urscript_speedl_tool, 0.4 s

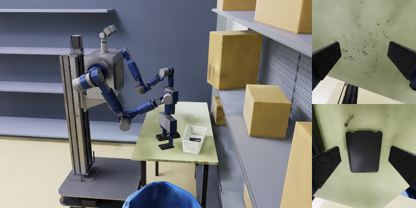R 73 823 1571, 0 100 0, 39 0 -92, 78. L 107 770 1965, 0 100 0, 41 0 -91, 79. Camera 857, 0 34 94, 100 0 0

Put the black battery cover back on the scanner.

speedl(in_tool([0.003, 0.000, 0.035, -0.02, -0.04, -0.03]), a=5) # right
rq_move(23) # right
speedl(in_tool([0.000, 0.000, 0.000, 0.00, 0.00, 0.00]), a=5) # left
rq_move(18) # left
